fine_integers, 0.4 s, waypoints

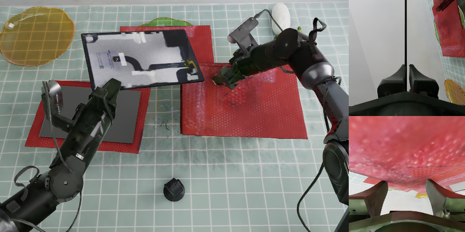R 454 -112 145, 31 50 -81, -76 64 11, 69. L 325 136 280, 94 -29 -14, -7 26 -96, 5. Camera -8 1 813, 45 2 -89, 1 -100 -2
45412,-11181,14510,-10458,23610,4761,6929,32537,13600,27964,-9296,16269,-11856,545

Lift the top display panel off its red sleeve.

43114,-11046,14688,-10527,23519,4880,6954,32615,13656,27881,-9298,16255,-11782,0
